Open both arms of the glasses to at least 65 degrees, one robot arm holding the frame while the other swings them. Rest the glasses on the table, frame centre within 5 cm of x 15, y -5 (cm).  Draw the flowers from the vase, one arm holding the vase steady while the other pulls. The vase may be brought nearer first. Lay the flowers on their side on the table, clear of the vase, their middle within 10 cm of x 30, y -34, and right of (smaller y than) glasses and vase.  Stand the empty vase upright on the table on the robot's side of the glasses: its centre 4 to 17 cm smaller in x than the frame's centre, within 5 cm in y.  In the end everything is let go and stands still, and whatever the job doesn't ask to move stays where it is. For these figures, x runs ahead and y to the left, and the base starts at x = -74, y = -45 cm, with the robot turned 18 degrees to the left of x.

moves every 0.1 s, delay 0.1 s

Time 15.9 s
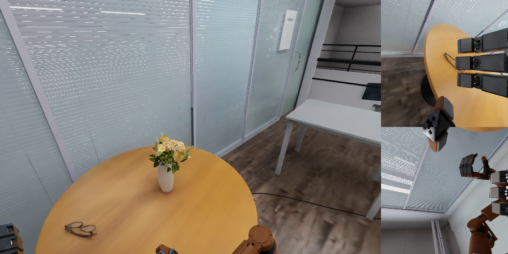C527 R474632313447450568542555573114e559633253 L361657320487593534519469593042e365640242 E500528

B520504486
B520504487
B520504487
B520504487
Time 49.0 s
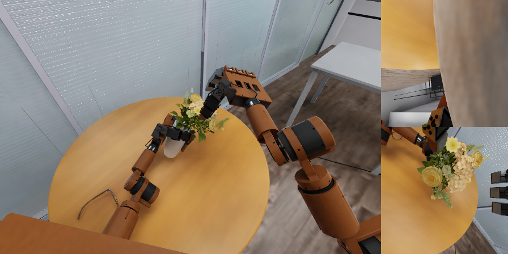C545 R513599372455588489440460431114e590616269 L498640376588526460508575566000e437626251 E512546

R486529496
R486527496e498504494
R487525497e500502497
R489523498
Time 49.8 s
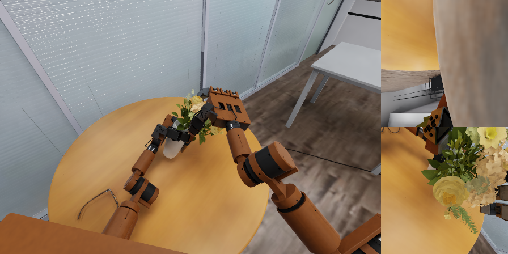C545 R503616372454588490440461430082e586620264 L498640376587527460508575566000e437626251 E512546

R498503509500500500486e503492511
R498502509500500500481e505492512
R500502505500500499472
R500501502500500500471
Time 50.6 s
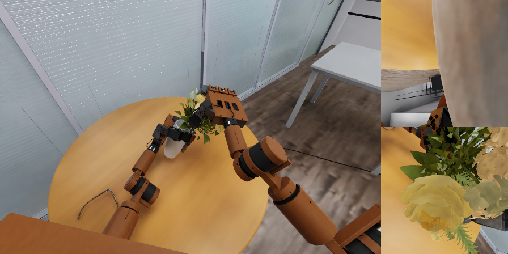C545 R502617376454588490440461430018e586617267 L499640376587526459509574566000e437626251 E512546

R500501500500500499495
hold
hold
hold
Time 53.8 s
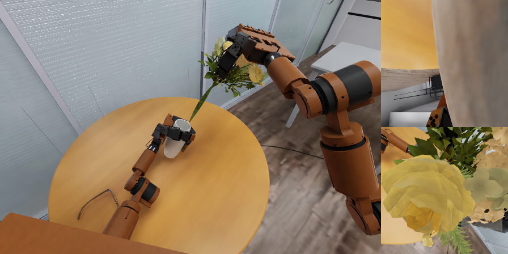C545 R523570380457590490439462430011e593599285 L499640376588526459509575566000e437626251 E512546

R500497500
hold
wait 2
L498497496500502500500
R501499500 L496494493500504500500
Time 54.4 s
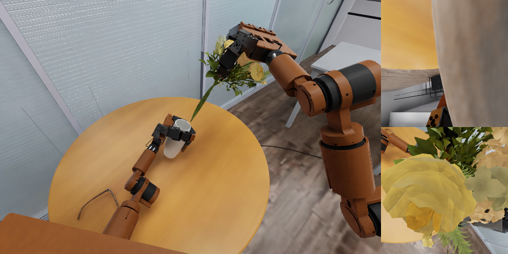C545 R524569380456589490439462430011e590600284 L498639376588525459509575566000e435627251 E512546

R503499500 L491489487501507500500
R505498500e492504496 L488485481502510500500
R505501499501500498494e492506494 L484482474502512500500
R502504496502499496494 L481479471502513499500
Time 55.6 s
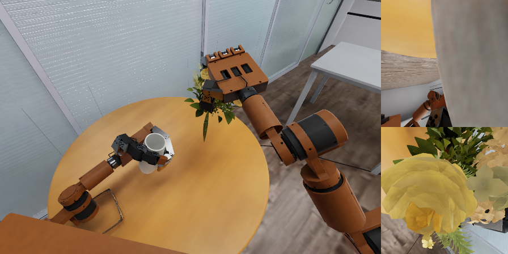C545 R516593369502600509442508419011e593616274 L477625334566525429538570560000e369631244 E511546

R481532481510493478494 L474496450499506498500e485482455
R480533481510493478494 L473498450498505497500
R482533482510494479494 L474499451497505494500
R483534482510494479494 L475502451496505493500
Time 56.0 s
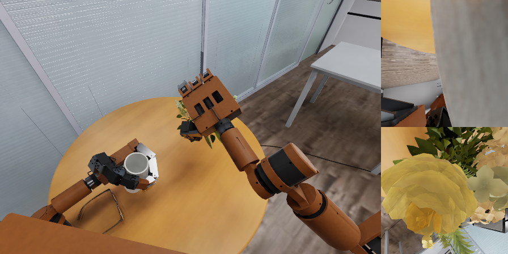C545 R508607361532591525457537418011e596620271 L466624312560522423546569556000e364624224 E511546

R483535482510494478494 L475502452495505492500
R483537482509494479494e494514481 L475503452494505491500
R485538484510493479494e493517476 L475503454494505491500e513482466
R485542483509493479494 L476503454494505491500e517485470
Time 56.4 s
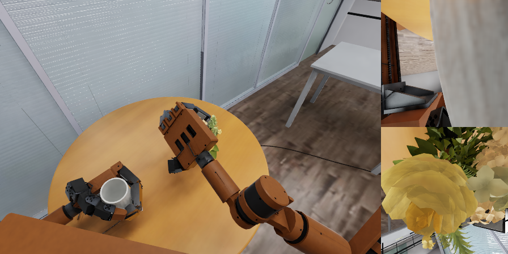C545 R501623354556572542481560422011e595624265 L455625292556510418558566547000e366615208 E511546

R486541484509494479494 L479505459495504492500
R487541486510494480494 L481507464496504493500
R488537488509495482494e489514474 L486514474497503494500e515500492
R489534488507495483494e486516468 L490520482498502496500e522508497
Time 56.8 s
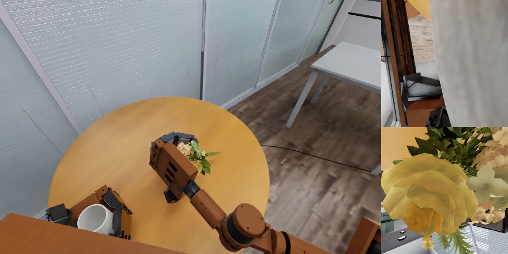C545 R495641348569545556509572432011e593629258 L447629275551498414568562539000e370611200 E511546

R492531491505496489494 L496525491
R495529493503498493494 L499526498
R497523496502499495494 L500524501
R498521498 L500520500e515512507
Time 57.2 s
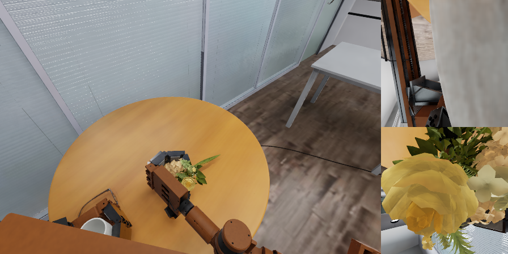C545 R492654344573530562523574437010e587634246 L445640272550496414570561537000e376615201 E511546

R500517499e480508464 L500514500e515509504
R501512501e481506469 L500510500
R500510499 L500506500
R500504500 L500502500
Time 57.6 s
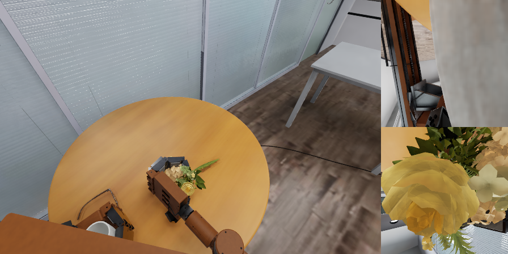C545 R492661344572530562524574437010e581636237 L445646272550496414570561537000e380618203 E511546

hold
Re496500493 Le505501499
Re496501493 Le505501499
hold
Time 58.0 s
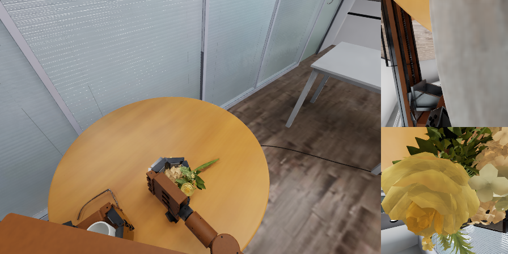C545 R492662344573529562524574438010e581636236 L445646272550495414570561537000e381619203 E511546

hold
hold
hold
R501499500500500500531 L500500500500500500537
R501499500500500500532 L500500500500500500537
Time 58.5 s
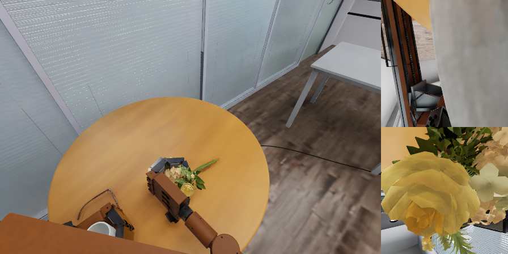C545 R492662344573529563524574438015e580636236 L445646272550495414570561537013e381619203 E511546

R500500500500500500516 L500500500500500500512
R500500500500500500495
hold
hold
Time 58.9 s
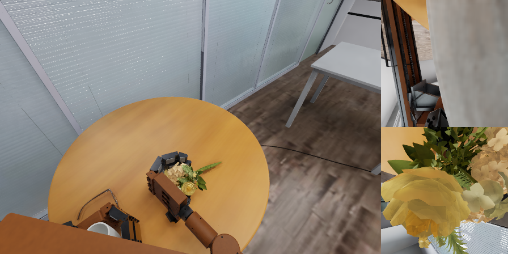C545 R492662344573528563525575438040e580636236 L445646272550495414570561537038e381619203 E511546

hold
hold
L500500500500500500506
L499499500500500500506
R500500500500500500514 L498500499500500500516
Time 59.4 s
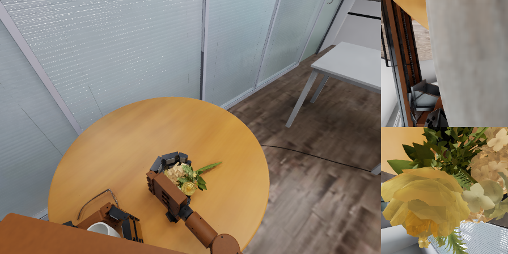C545 R492662344573528563525575438040e580636235 L445646272550495414570561537043e381619203 E511546

R500500500500500500514e494500492 L497501498500500500517
R500499500500500500518e493500490 L495499497500500500524
R500498500501500499515 L493499497500500500521
R499500500500500500521 L491497498500500500522e503499498
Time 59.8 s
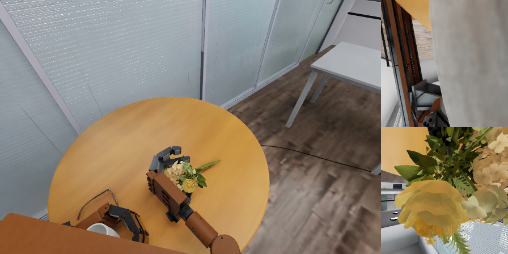C545 R492661344573528563525575438065e579636234 L443646271550495414570560537079e381619203 E511546

R500500500500500500514 L489495499500500500516e503499497
R500500500500500500518 L488492500500500500521
R500500500500500500514 L488488501500500500516
R501498499500500500520e493500489 L489480507
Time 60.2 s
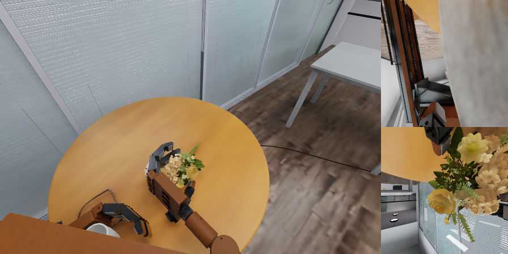C545 R492662344573529563524575438096e579636233 L438643271550495414570560537113e380618202 E511546

R501496499500500500516e491500484 L490473511
R503488497 L484473516
R504481494 L477475521e493503506
R504476493 L468482524e491509514
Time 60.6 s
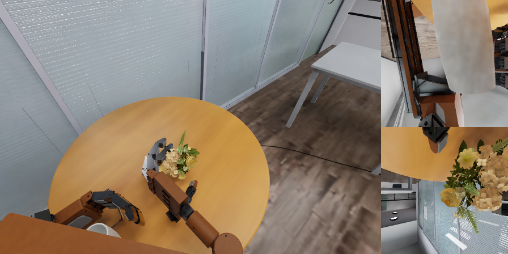C545 R493658343573528563525575438114e572635224 L432632276550495413571560537115e375616203 E511546

R503471495 L462490526
R502466498 L464492524
R500463499e476486486 L468492522
R500462499e488492494 L478494515e494507515
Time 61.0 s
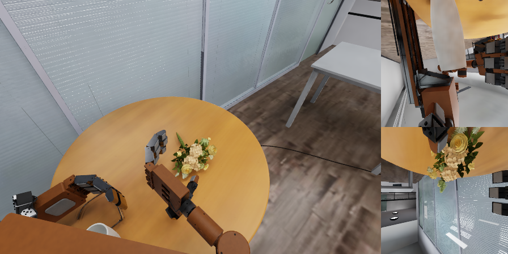C545 R494644342572529563524575438114e556629209 L417627286550495414570561537115e369619209 E511546

R501476501e497498500 L491497506e503506506
R501493501e504502503 Le502501500
Re507504504 Le501499499
Re507504504 Le501499499
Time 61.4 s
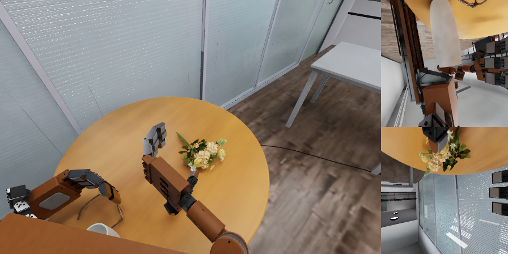C545 R494637342573529563524575438114e555628208 L413626289550495413570560537115e367621213 E511546

Re506503503 Le500499499
Re505503503 Le500499499
hold
hold
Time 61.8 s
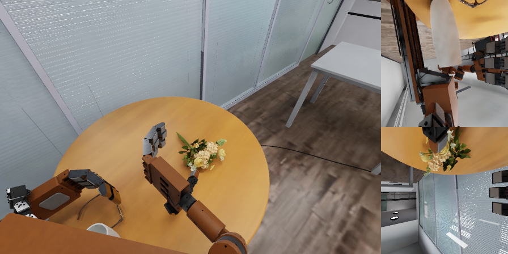C545 R494636342573528563524575438114e556629209 L413626289550495413570560537115e367621213 E511546

hold
hold
hold
hold
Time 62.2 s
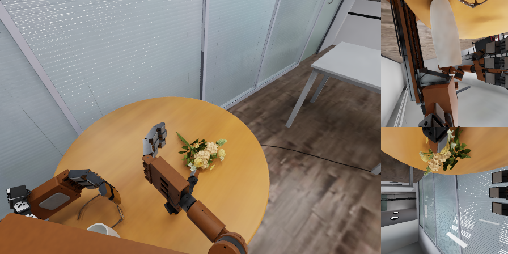C545 R494636342573528563524575438114e557629210 L413626289550495413570560537115e367621213 E511546

hold
hold
R501500503497499501500
R502500506495499503500
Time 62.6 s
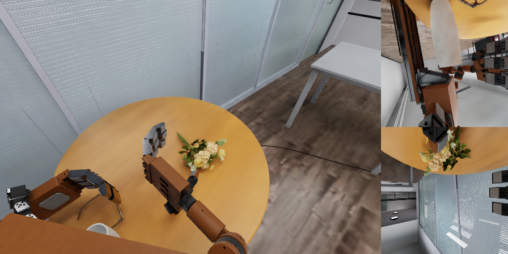C545 R494637342572529563525574437114e557629210 L413626289550495413570560537115e367621213 E511546

R506499514490499505500
R508499520485498507500
R514498524481500509500
R519495527478501510500
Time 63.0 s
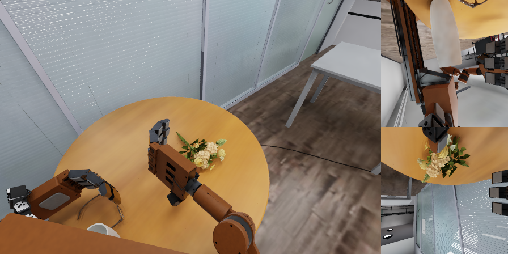C545 R496638348567549556519562424114e555628219 L413626289550495413570560537115e367621213 E511546

R522495526478503509500e514497556
R524494524479504510500
R525495521479506510500
R525496519478508511500e512486546
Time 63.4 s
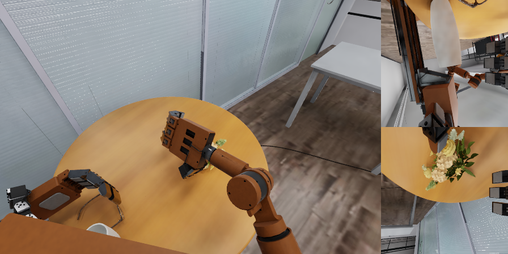C545 R506637358559574531506534406114e559626240 L413626289550495413570560537115e367621213 E511546

R525496518480509511500
R525498517481511511500
R522501515481512512500e514486532
R521502514482512512500e519488531
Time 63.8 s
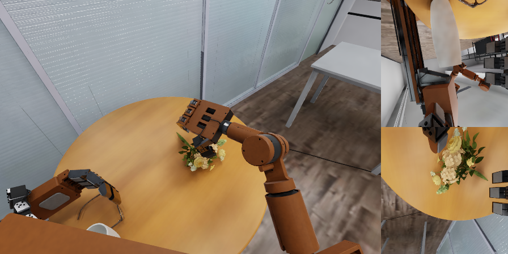C545 R515637364546589496488502401114e562620256 L413626289550495413570560537115e367621213 E511546

R519504513485511511500
R515505511487511510500
R509504507491508507500e516497513
R506502504495504504500e522502511
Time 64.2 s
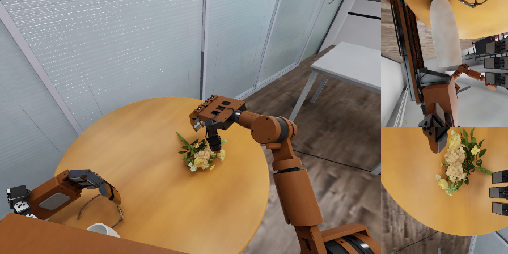C545 R522639369528591469473477406114e566616264 L413626289550495413570560537115e367621213 E511546

R504502502
R502500501
hold
hold
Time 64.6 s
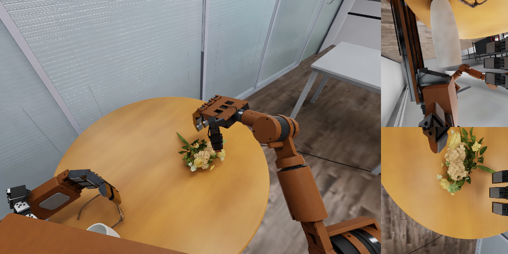C545 R524640370525590466472473408114e571616267 L413626289550495413570560537115e367621213 E511546

R500503500
R499506500
R500513500e516506500
R500519500e521508500
R502524501
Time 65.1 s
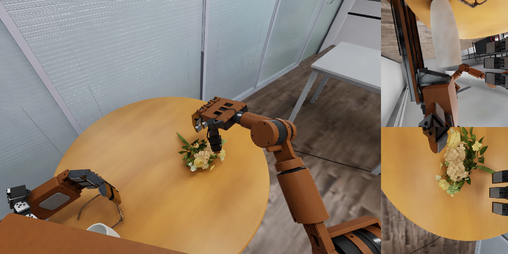C545 R523643370525591466472473408114e574618267 L413626289550495413570560537115e367621213 E511546

R501525501
R500524500
R500522500e511505498
R499519497e512506496
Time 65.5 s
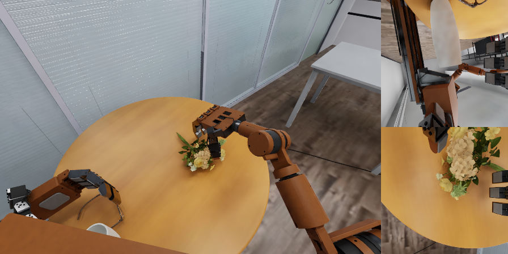C545 R523654370525591466472473408114e577620265 L413626289550495413570560537115e367621213 E511546

R500516494
R499508487
R497502481
R497500478
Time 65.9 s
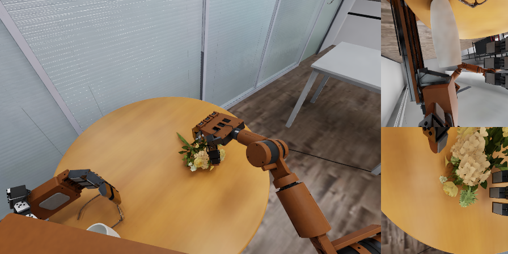C545 R523659366525591466472473408114e580624261 L413626289550495413570560537115e367621213 E511546

R497500477
R497501477
R497500477
R497500477
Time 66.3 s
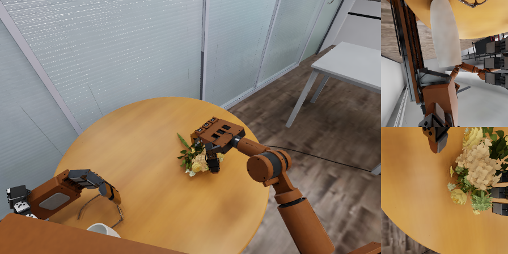C545 R521659356525591466472474408114e578628253 L413626289550495413570560537115e367621213 E511546

R497501477
R497501477
R497501477
R497500477
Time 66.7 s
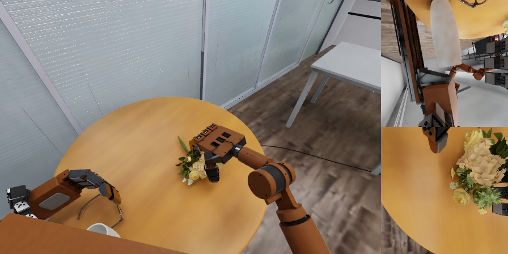C545 R520659347525591467472474408114e577632244 L413626289550495413570560537115e367621213 E511546

R497500477
R498501480
R498501484e490502482
R499501489e490500486
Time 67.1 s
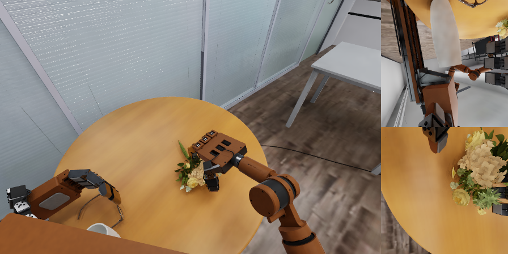C545 R518659338525591467472474408114e576634237 L413626289550495413570560537115e367621213 E511546

R498500492
R500500496
hold
hold
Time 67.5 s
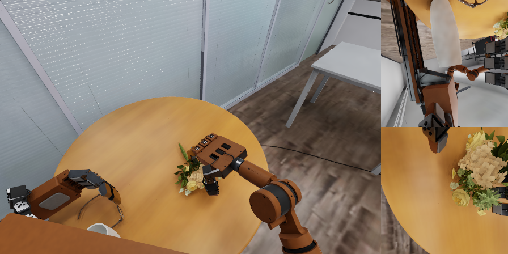C545 R518659335525591466472473408114e573634233 L413626289550495413570560537115e367621213 E511546

hold
R501499502
R503499505
R506499509
R508498513
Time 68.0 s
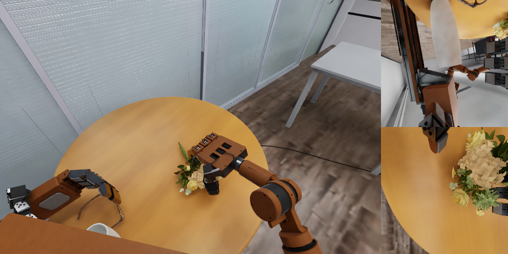C545 R518659336525591466472473408114e574634235 L413626289550495413570560537115e367621213 E511546

R511497518
R513496522
R512486519
R511476516
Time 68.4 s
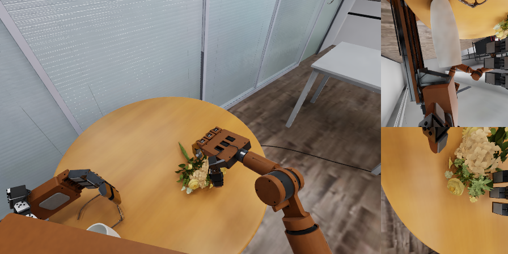C545 R523658344525590466472473408114e577632242 L413626289550495413570560537115e367621213 E511546

R507466511
R504460506
R504457505
R504456506
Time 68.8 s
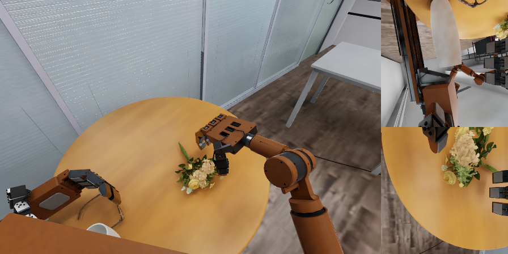C545 R526643348525590466472473408114e577629251 L413626289550495413570560537115e367621213 E511546

R504461506
R503467504
R502478502
R501486502e504494510
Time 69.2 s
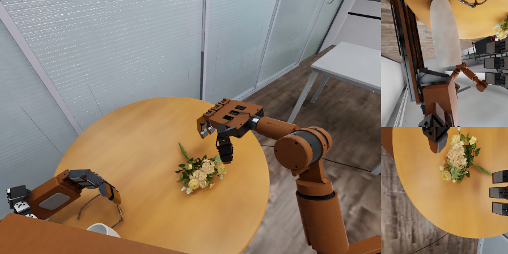C545 R528628350525591466472473408114e576624259 L413626289550495413570560537115e367621213 E511546

R501493501e505497506
R501498501
hold
hold
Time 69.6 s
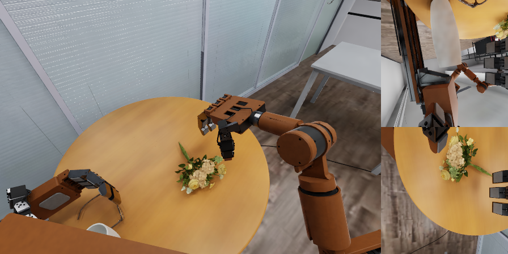C545 R528625350525591466472473408114e577622262 L413626289550495413570560537115e367621213 E511546

hold
hold
hold
hold
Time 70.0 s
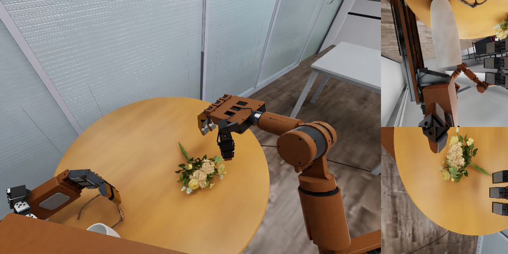C545 R528625350525591466472473408114e577622262 L413626289550495413570560537115e367621213 E511546

hold
hold
hold
hold
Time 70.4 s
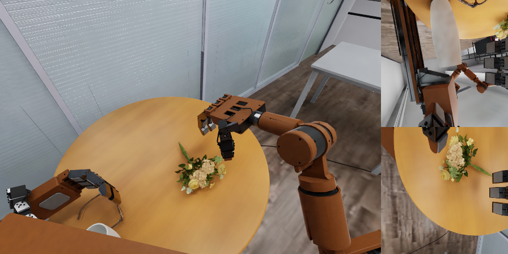C545 R528625350525591466472473408114e577622262 L413626289550495413570560537115e367621213 E511546

hold
hold
hold
hold
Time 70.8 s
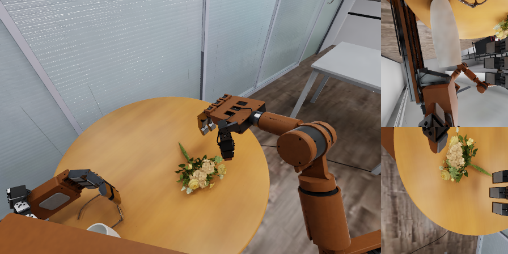C545 R528625350525591466472473408114e577622262 L413626289550495413570560537115e367621213 E511546

done
